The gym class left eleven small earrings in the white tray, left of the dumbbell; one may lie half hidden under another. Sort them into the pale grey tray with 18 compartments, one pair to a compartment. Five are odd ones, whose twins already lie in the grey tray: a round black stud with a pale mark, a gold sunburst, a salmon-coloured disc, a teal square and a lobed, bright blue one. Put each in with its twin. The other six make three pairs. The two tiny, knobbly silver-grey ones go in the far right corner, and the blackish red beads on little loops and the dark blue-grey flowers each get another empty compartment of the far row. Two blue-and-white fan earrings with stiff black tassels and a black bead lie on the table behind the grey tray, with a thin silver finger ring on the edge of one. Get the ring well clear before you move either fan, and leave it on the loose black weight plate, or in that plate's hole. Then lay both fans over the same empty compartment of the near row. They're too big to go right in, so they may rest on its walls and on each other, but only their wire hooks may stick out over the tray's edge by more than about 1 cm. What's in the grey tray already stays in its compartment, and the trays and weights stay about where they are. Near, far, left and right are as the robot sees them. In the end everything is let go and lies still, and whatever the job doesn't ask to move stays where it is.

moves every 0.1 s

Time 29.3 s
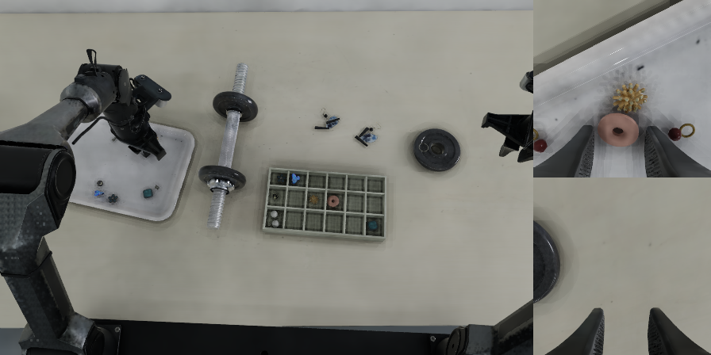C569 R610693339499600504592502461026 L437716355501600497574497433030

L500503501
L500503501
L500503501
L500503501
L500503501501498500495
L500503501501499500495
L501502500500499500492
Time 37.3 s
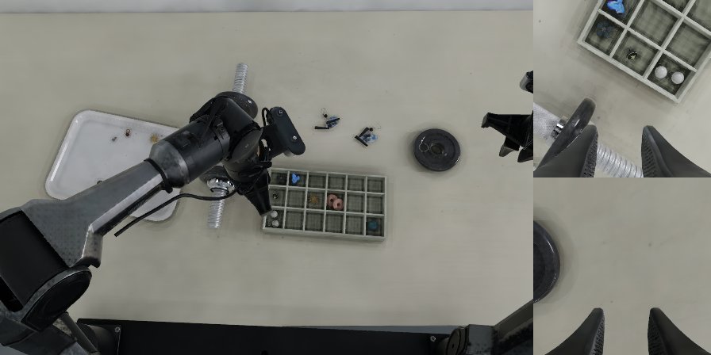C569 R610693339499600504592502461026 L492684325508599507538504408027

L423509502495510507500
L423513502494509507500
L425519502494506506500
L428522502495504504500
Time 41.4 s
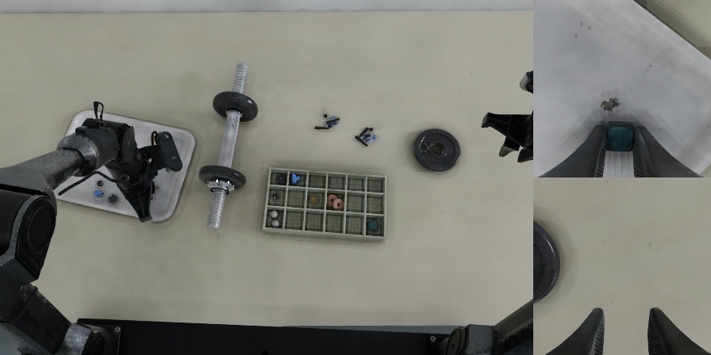C569 R610693339499600504592502461026 L442716329500600497533497406017

L500503500500500500495
L500495500500500500506
L500488500
L500472500
L500456500
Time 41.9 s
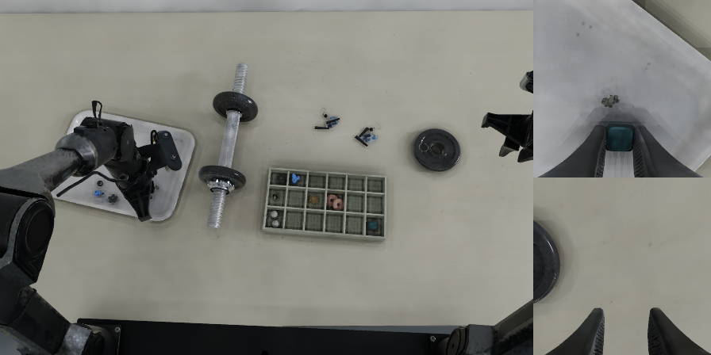C569 R610693339499600504592502461026 L442713330500600497533497406017

L500461501
L500475500
L500487499
L500491499
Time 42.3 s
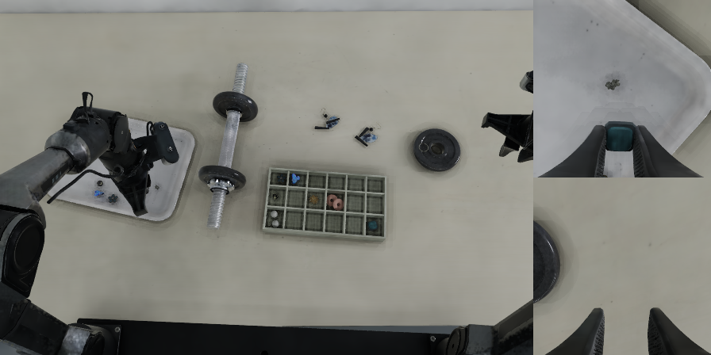C569 R610693339499600504592502461026 L442707330500600497534497406017

L500491500
L500491500
L500492501
L500495500
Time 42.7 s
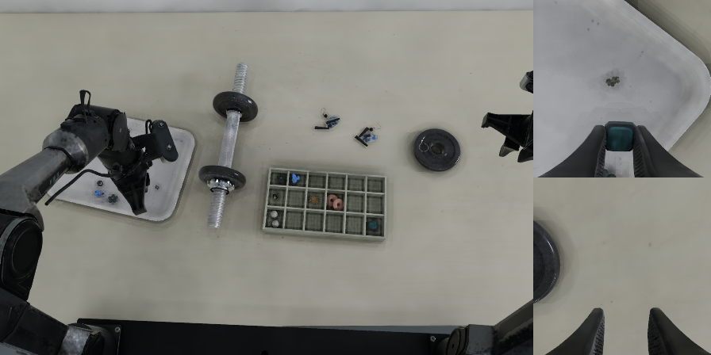C569 R610693339499600504592502461026 L442705330500600497534497406017

L500497500
hold
hold
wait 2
L506491500501501500500
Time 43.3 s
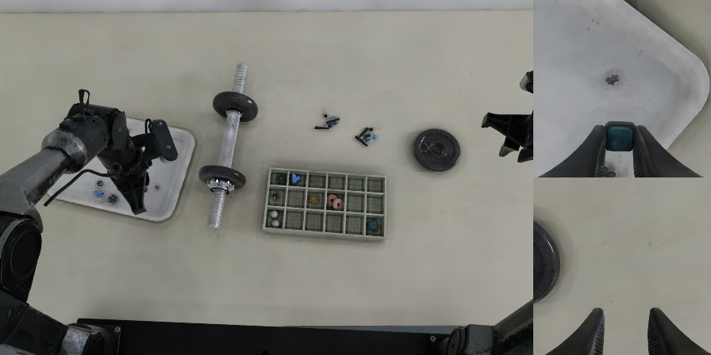C569 R610693339499600504592502461026 L442705330500600497534497406017

L512482498501502500500
L530470495502506499500
L545463492502508499500
L561464488503510499500
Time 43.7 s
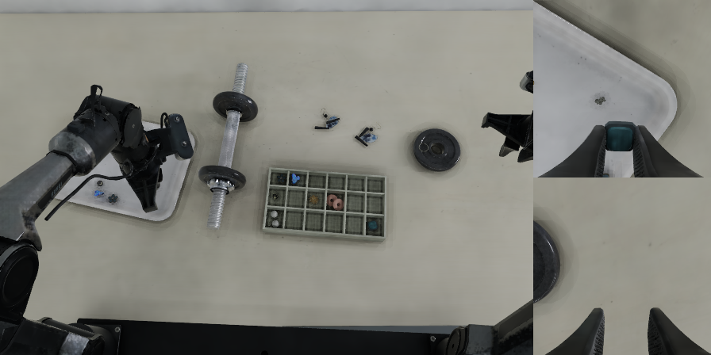C569 R610693339499600504592502461026 L453695328501600500526500403017

L570468486503510498500
L575475484503508498500
L577480485504506497500
L578487485503503496500
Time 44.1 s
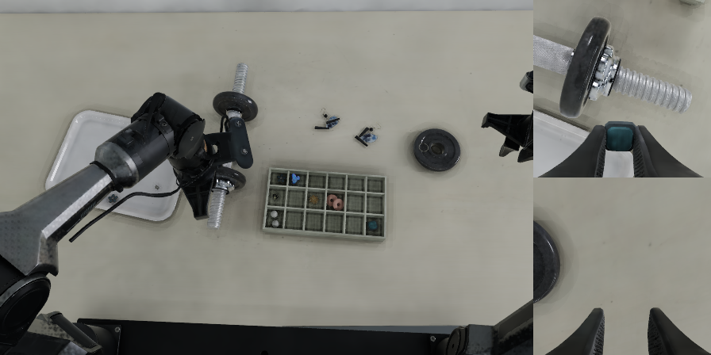C569 R610693339499600504592502461026 L479685323505600505515504401017

L578493486503502496500
L579499486502499496500
L580502486502497496500
L579506486501496495500
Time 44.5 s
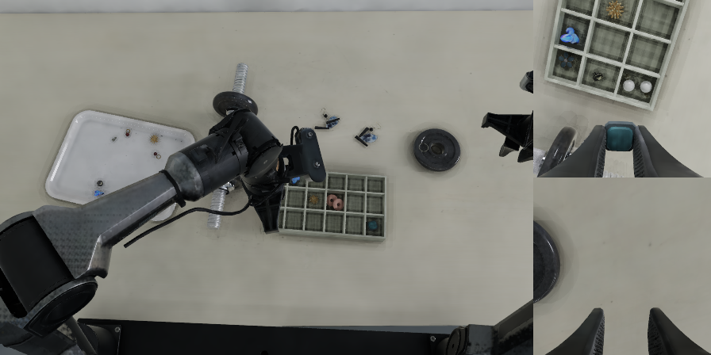C569 R610693339499600504592502461026 L503683319511599507515505401017

L579510486501495495500
L578516487500494494500
L578520487500493493500
L574529488500493493500
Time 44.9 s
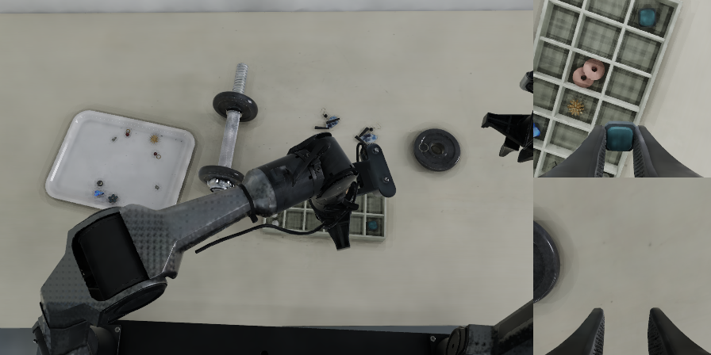C569 R610693339499600504592502461026 L532688313517598507521503402017

L572535490501494493500
L557541493500494496500
L543544495500495498500
L524537500500496499500
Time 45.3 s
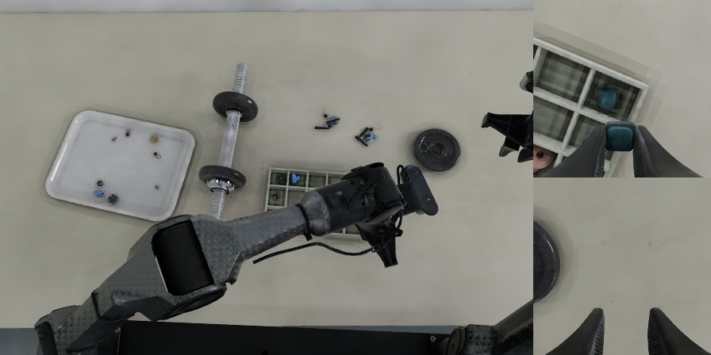C569 R610693339499600504592502461026 L549701309520598506526501404017

L513530503501497499500
L507520504501498498500
L505514504
L503510503
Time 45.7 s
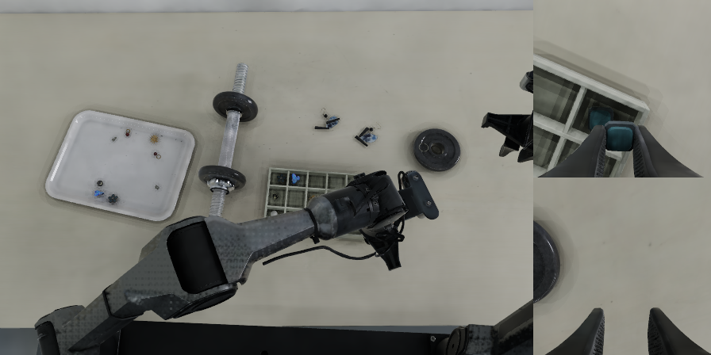C569 R610693339499600504592502461026 L551706309521598507528501404017

L501509503
L500507502
L500507502
L500506503501500500514
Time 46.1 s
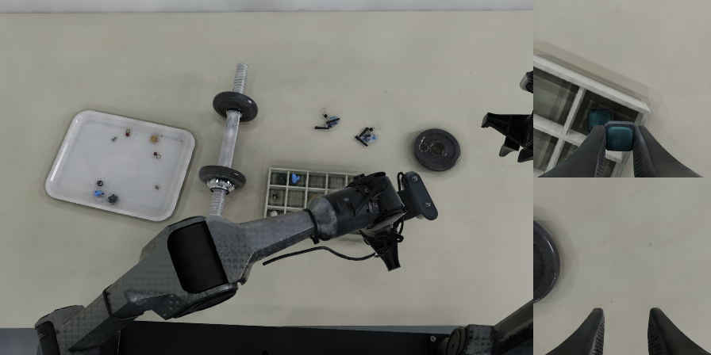C569 R610693339499600504592502461026 L551707309521598507528501404019

L501505503501500500506
L501505502
L500503502
hold
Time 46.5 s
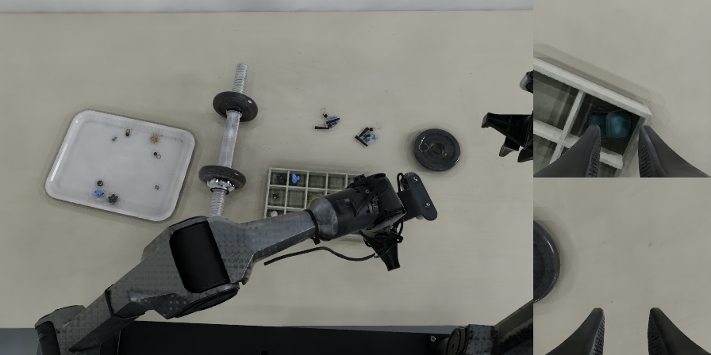C569 R610693339499600504592502461026 L552708309521598507528501404023

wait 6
L500490500
L500479500
L490460504501498498500
L479444508502496496500
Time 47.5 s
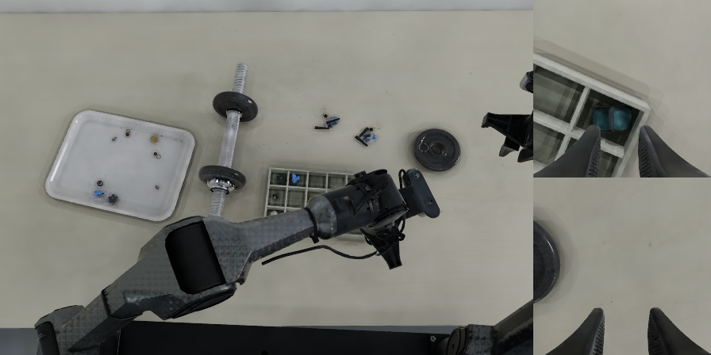C569 R610693339499600504592502461026 L551702310522597508529501404023

L461440516502492497500
L445445523500489499500
L431460528499486502500
L424472529498485504500
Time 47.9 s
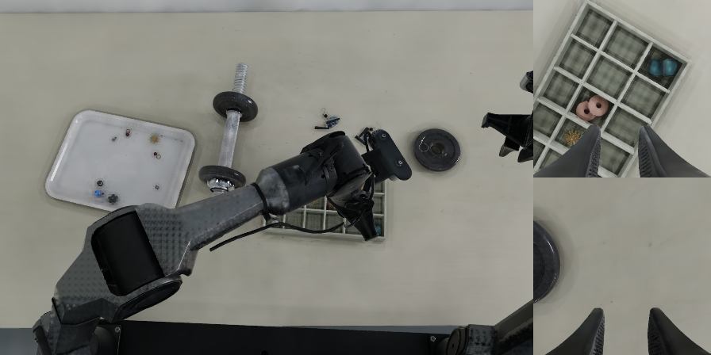C569 R610693339499600504592502461026 L537686317524596512538502408023

L422482529497483504500
L421488528496482504500
L421494529496480504505
L421498528495479505505
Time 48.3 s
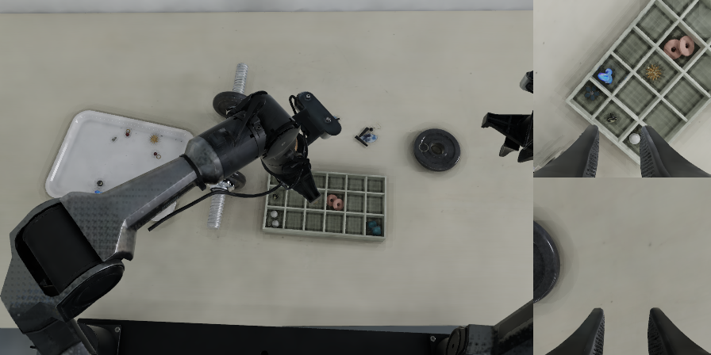C569 R610693339499600504592502461026 L508681330516598514559502419026

L421504527494478505500
L421507526494478505500
L422512526493477504500
L424516525493477504500
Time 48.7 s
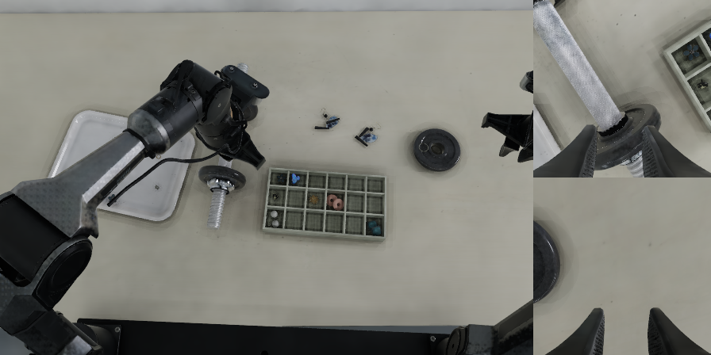C569 R610693339499600504592502461026 L485683341509599512576501435027

L426521525492477503500
L428525523491477503500
L432532522491478502500
L437536520491479501500
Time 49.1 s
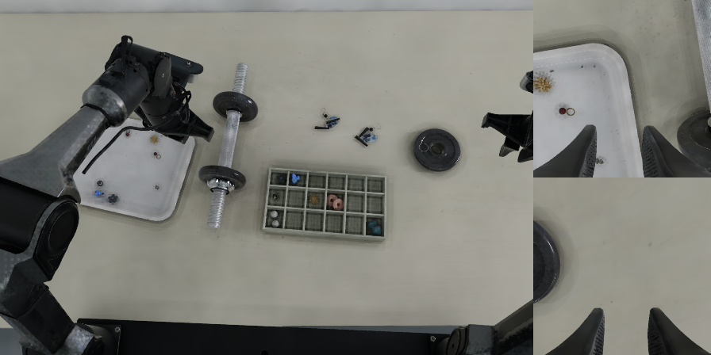C569 R610693339499600504592502461026 L457692351502600505592501460027

L449534517493483500500
L459531516496486500500
L473522514499491499500
L483516511500494499500
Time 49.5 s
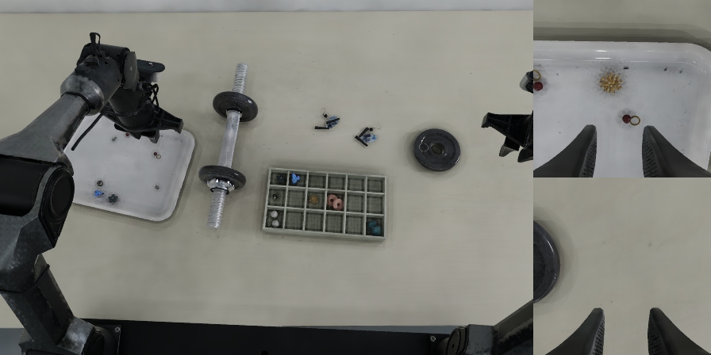C569 R610693339499600504592502461026 L442703356500600500597500475027

L493508507500497499500
L498503504
L502500502
L502500501
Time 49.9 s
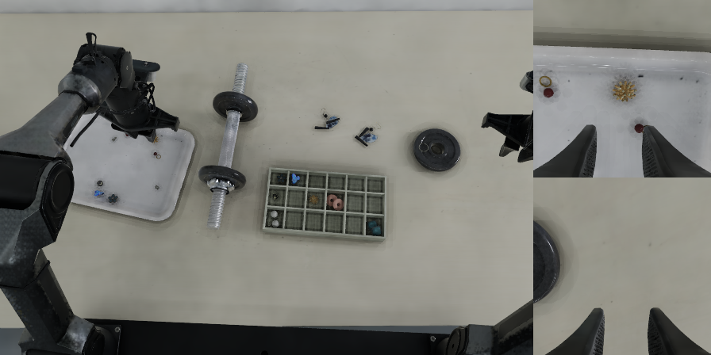C569 R610693339499600504592502461026 L440704357500600500597500477027

L503500501
L503500501
L502500501
hold
hold
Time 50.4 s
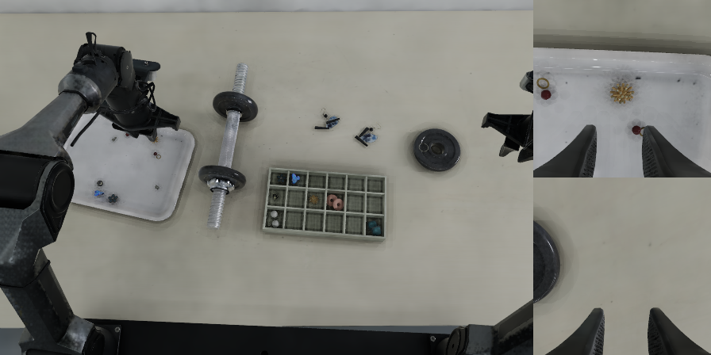C569 R610693339499600504592502461026 L441704357501600500597499478027

hold
hold
L502509504
L503519507
L502526506
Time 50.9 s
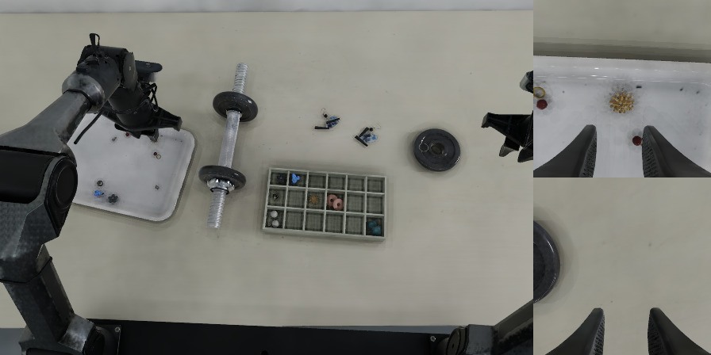C569 R610693339499600504592502461026 L441708359501600499597499478027

L502529504
L501524501
L501520498
L501514497
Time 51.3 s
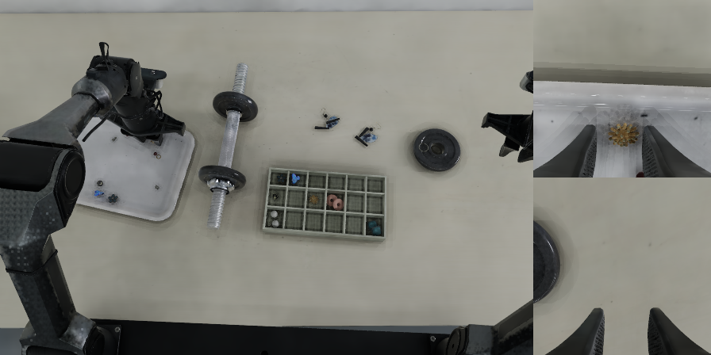C569 R610693339499600504592502461026 L441715360501600500597499478027

L501509497
L501505497
L501505497
L501505497
L501505497
L501505497500500500495
L501505497500500500495
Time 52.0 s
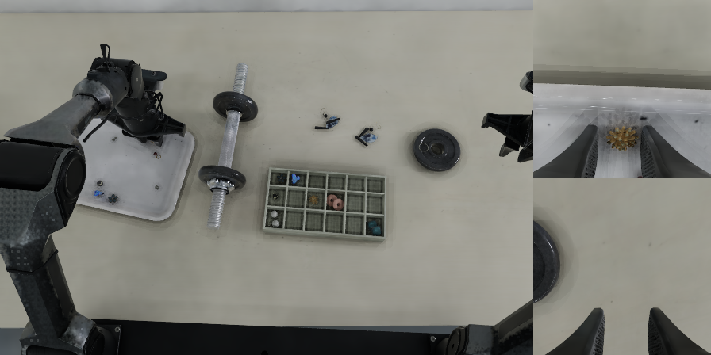C569 R610693339499600504592502461026 L441715360501600501597499477024

L500504497500500500492
L499504498499500500492
L498504498499499500492
L497504498499500501493
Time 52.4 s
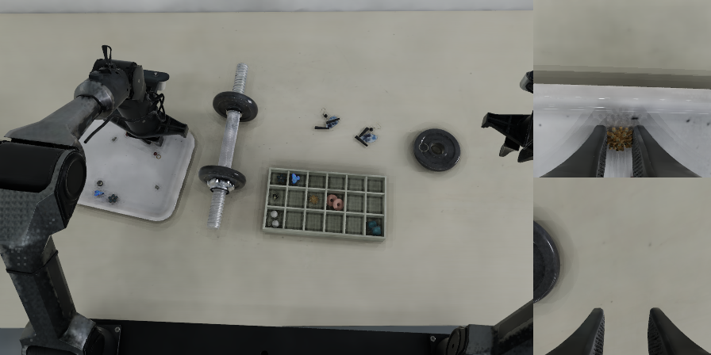C569 R610693339499600504592502461026 L442715360502600501597498477016

L497504498499500501494
L496504498499500501495
L496504498499499501495
L496497498499499501506
L496489498
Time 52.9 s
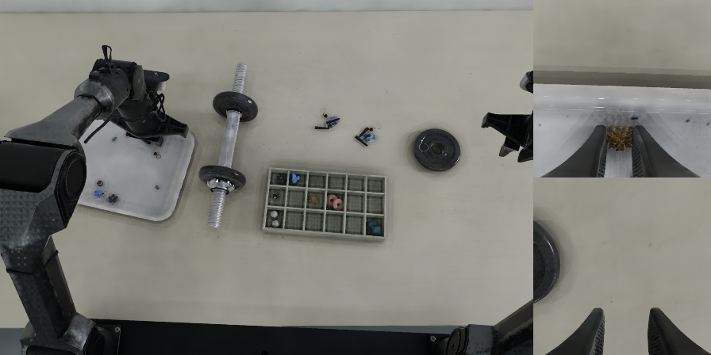C569 R610693339499600504592502461026 L442715360502600501597498477015

L496473498
L496458498
L496461500
L497471501
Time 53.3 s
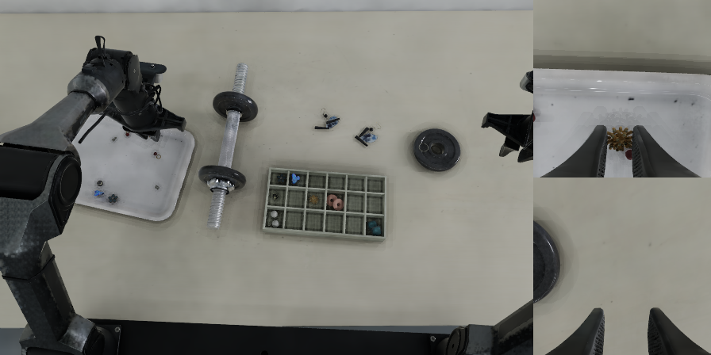C569 R610693339499600504592502461026 L442708359502600501597498477015

L497484501
L496488500
L496488501
L496489501
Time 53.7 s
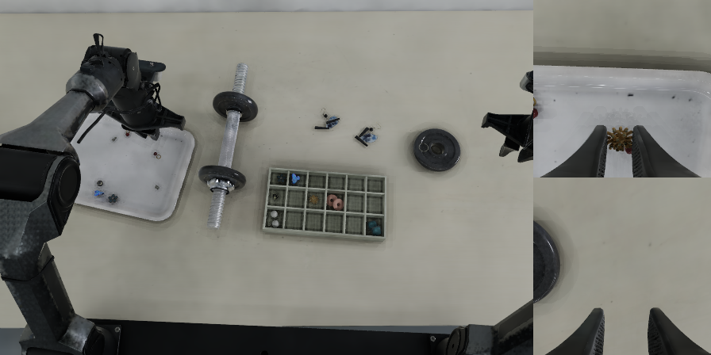C569 R610693339499600504592502461026 L442707359502600500597498477015

L497490501
L498494501
L498497501
hold
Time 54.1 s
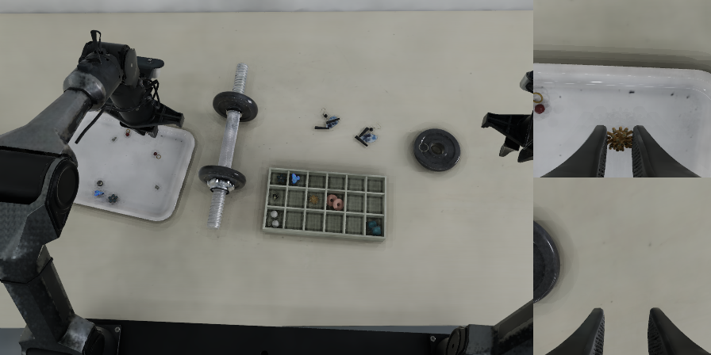C569 R610693339499600504592502461026 L442705360501600501597499478015

hold
hold
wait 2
L505491498500502500500
L510483496501503499500
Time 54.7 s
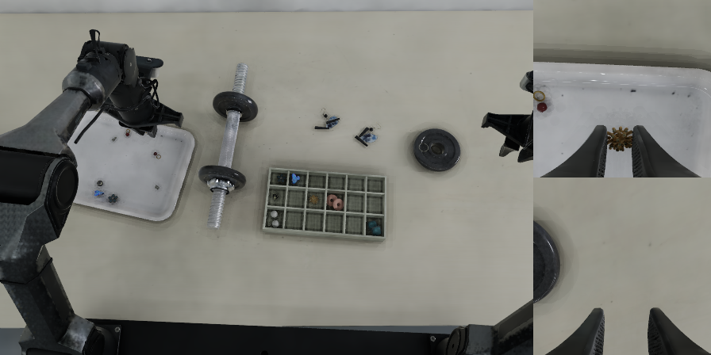C569 R610693339499600504592502461026 L442704359501600501597499478015

L526471489503507499500
L541464484504510499500
L557465476505515499500
L565471470504517498500
